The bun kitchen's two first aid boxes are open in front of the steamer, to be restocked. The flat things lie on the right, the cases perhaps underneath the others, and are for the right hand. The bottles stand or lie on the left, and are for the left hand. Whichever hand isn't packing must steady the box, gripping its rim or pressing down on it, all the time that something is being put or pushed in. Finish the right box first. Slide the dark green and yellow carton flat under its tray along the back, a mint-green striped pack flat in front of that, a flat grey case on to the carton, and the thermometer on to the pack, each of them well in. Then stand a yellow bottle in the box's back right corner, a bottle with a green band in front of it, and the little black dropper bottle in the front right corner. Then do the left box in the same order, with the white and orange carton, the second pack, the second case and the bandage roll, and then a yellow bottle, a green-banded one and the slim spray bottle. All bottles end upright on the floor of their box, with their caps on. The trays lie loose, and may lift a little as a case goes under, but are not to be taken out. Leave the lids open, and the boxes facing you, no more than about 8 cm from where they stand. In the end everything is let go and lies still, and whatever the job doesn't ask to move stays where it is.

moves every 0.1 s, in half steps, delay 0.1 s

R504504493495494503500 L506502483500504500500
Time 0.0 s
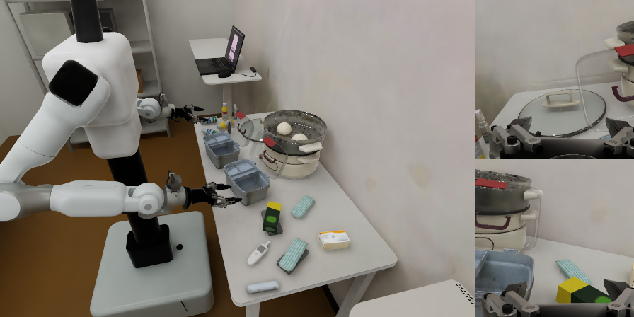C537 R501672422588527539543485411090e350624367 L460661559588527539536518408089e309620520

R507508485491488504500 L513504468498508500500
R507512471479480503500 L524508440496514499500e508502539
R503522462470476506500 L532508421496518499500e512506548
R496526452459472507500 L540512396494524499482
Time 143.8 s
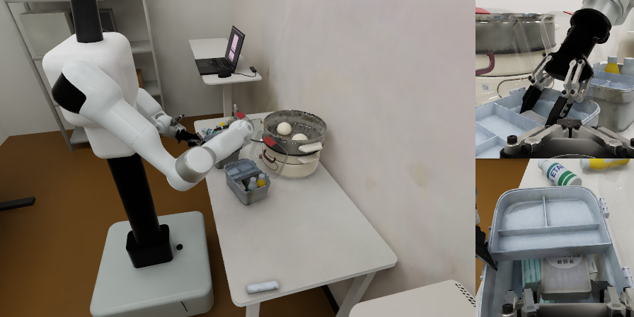C537 R484696524476573563593499537056e465624395 L470685517590519461460501408000e341615577

R495502513491502494490 L500506502
R497502514494500492490 L500506502
R497502514494500492490 L500506502
R495504513491502494490 L500506502
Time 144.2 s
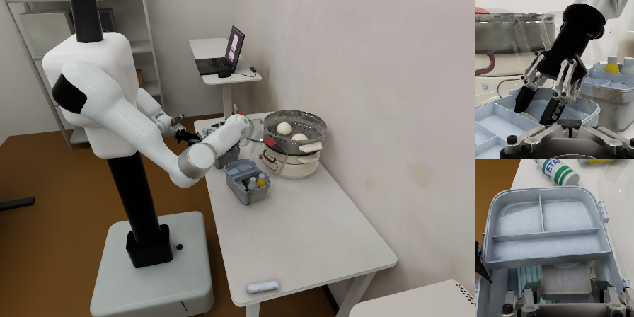C537 R484696527480578559593497536056e466624398 L470685517590519461460501408000e341615577

R495502513493502494490 L500506502
R497500512495502493490 L500506502
R497502505497500495514 L500506502
R497502503498498498505e510490502 L500506502
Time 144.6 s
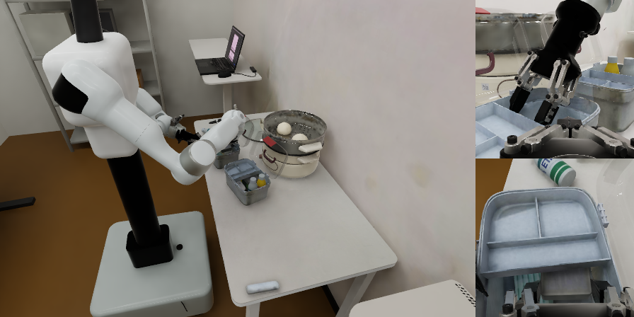C537 R484697529484581556594495534057e467623401 L470685517590519461460501408000e341615577

Re508490500 L500506502
L500506502
L500506502
L500506502
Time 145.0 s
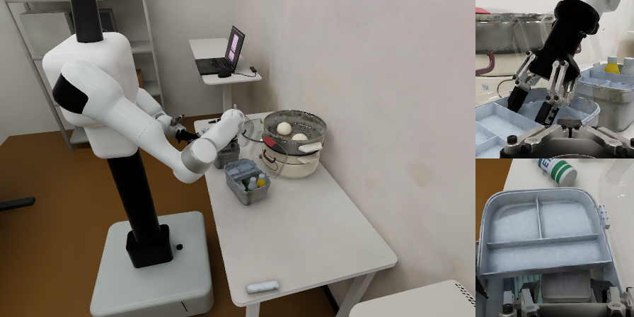C537 R484697529484581556594494535061e468622401 L470685517590519461460501408000e341615577

L500506502
L500506502
L500506502
L500506502
L500506502
L500506502
L500506502
L500506502
L500506502
R500486492504502501500 L500506502
R499470485508502500500 L500506502
R500454482510502500500 L500506502
R502444480508500500500 L500506502
R507428479 L500506502
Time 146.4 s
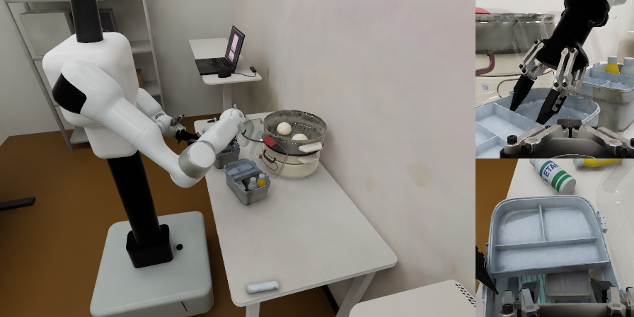C537 R484692527485579559594493534061e467622396 L470685517590519461460501408000e341615577

R509414477498500500500 L500506502
R512432456500510498500 L500506502
R511458433503518495500 L500506502
R503486413503522497500e478474399 L500506502
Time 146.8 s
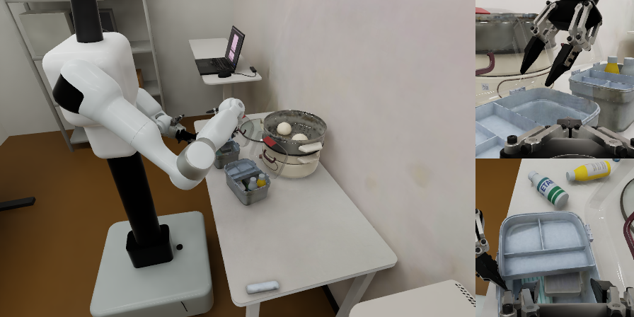C537 R485677520488578561595491529061e468617387 L470685517590519461460501408000e341615577

R500488416502522498500e492442398 L500506502
R506490401499524496500 L500506502
R508486393499526494500 L500506502
R505484378500532492500 L498502502
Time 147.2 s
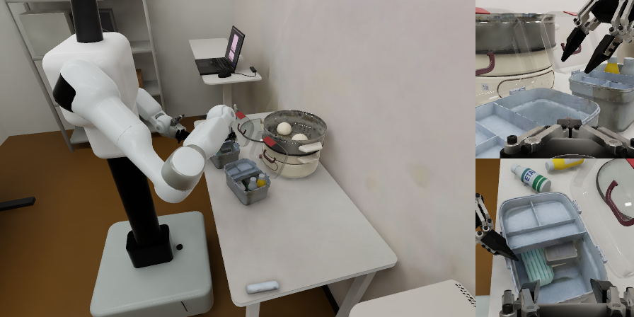C537 R486674504501577564599489512061e463608367 L470685517590519461460501408000e341615578

R505480370500536492500 L496500501
R499484360501536494500
R499488358501536496500
R502502355500536502495
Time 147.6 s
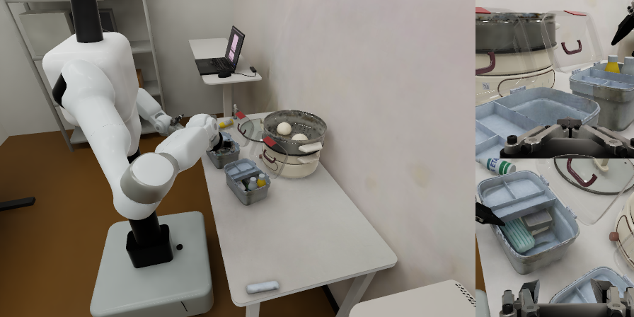C537 R488670479521575563598483487061e450597345 L470685517590520461460501408000e340614578

R505508358501536504495
R510524357501534506494
R509536359500530510500
R514548358499530512500
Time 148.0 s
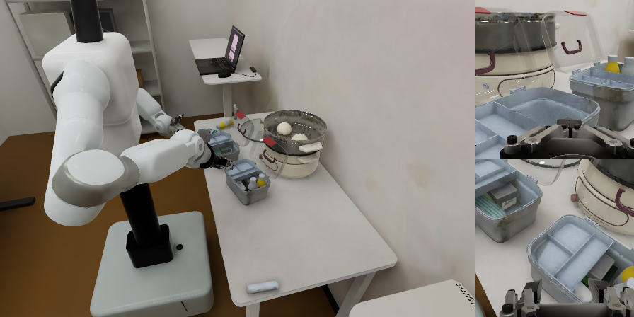C537 R490672454534573559592487463055e432582331 L470685517590520461460501408000e340614578

R518556358501528513500
R515558360502528511500
R517558360502528511500
R513552361503530507500 Le492504492
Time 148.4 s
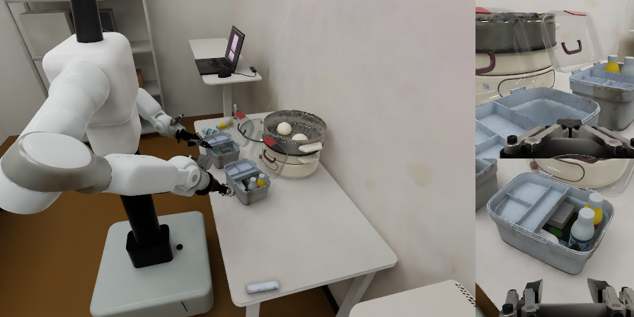C537 R493681428539574555584496446054e423569326 L470685517590520461460501408000e340614578

R515546360502532500500 Le492504492
R509542361502532498500
R507538358505532497500
R506532356506534493500
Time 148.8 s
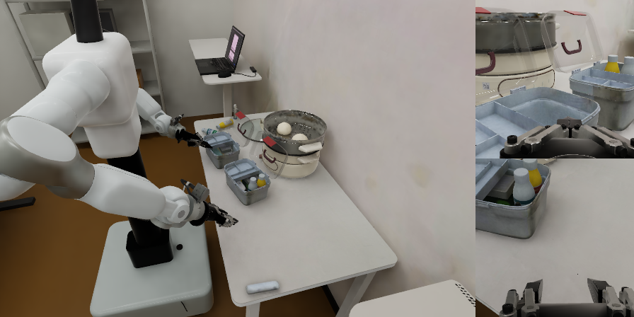C537 R497688403551570549570498429054e419562325 L470685517590520461460501408000e340615577

R504528355504536493500
R501526359506536493500e512488503
R505522362506536491500e516498504
R497528370503534495500
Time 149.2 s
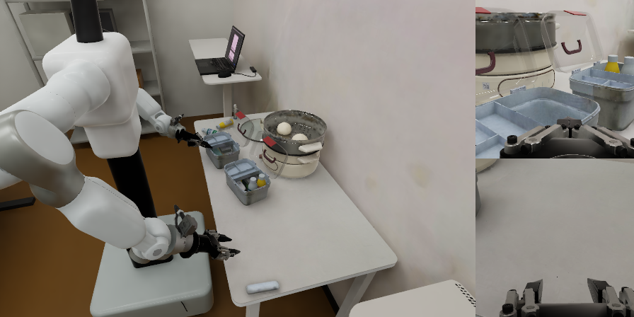C537 R500691379566564540552499415054e418558325 L470685517590520461460501408000e340615577

R497528385505532495500
R500522410505524497500
R500522426502518498500
R503512449502514498500
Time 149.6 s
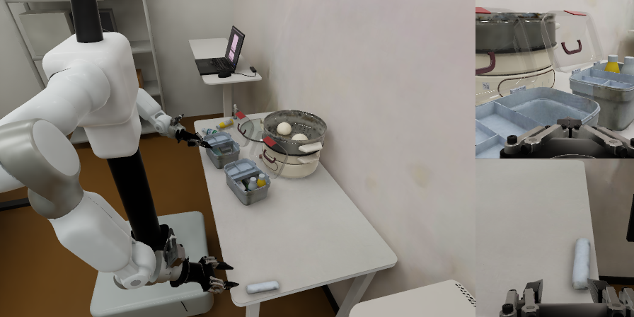C537 R501695353577559525530500405054e420561326 L470685517590520461460501408000e340615577

R500512465502510500500
R500506484
R499504496
hold
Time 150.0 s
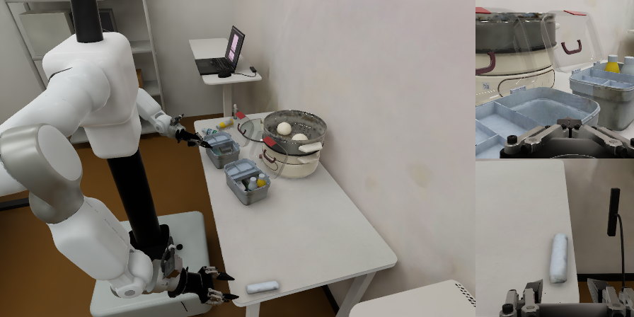C537 R501697347579558521525501403054e421562326 L470685517590520461460501408000e340615577

hold
R511510498
R521520497
R538532503
R549540509
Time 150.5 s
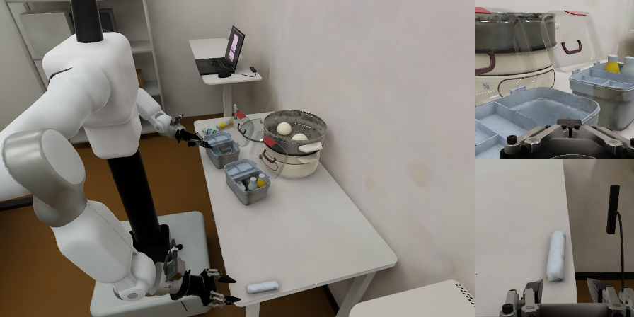C537 R503700346578559520525501403054e422565326 L470685517590520461460501408000e340615577

R548540515
R542536514
R530526511
R523516509
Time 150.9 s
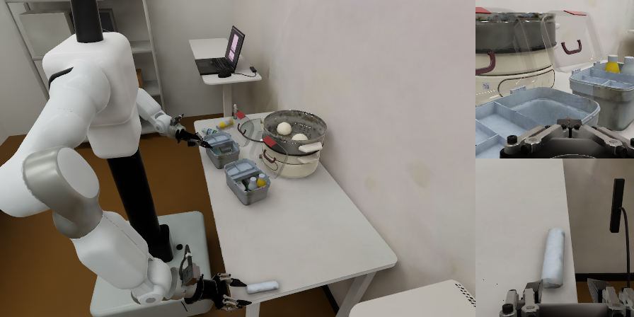C537 R511708348578559521525501403054e424574326 L470685517590520461460501408000e340615577

R513508505500500498460
R507502504500500498460
R503500503500500500468
R502498502500500500485
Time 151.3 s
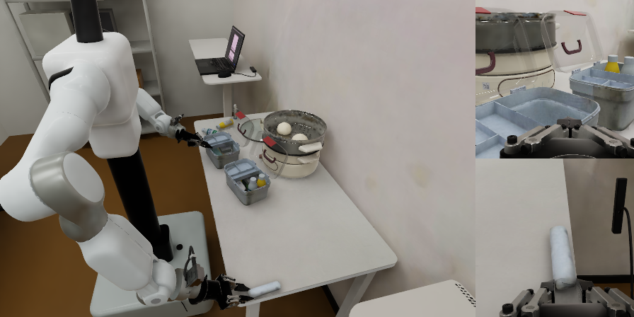C537 R513709349579558521525501403026e424577327 L470685517590520461460501408000e340615577

R502498500500500500486
R502498502500500500486
hold
R502488502500492500490 L502502500
R500476502498484500490
R501458496494474499490 L502504500
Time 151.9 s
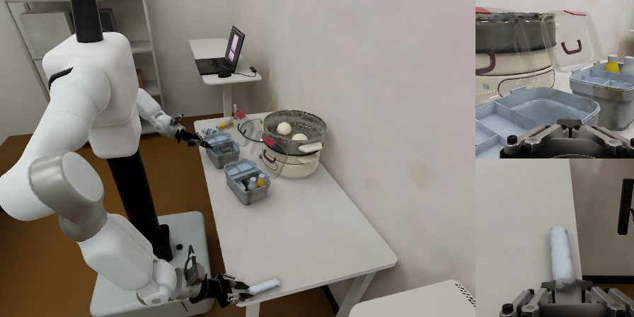C537 R513709350578558523527502404025e424576327 L470685517590520461460501408000e340615577

R500446500494466501490 L502506500
R500432520492458500490 L502506500
R497424542492450498490 L502506500
R491426576492450498490 L500506502
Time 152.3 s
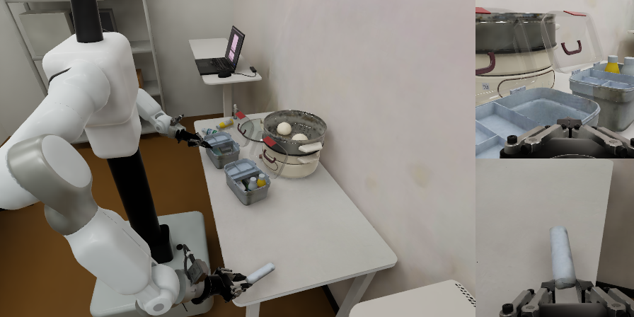C537 R511698355567560543555499417025e422567326 L470685517590520461460501408000e340615577

R487434595492454498490 L500506502
R483440619494456499490 L500506502
R483446621494460499490 L500506502
R482450625494462499490 L500506502
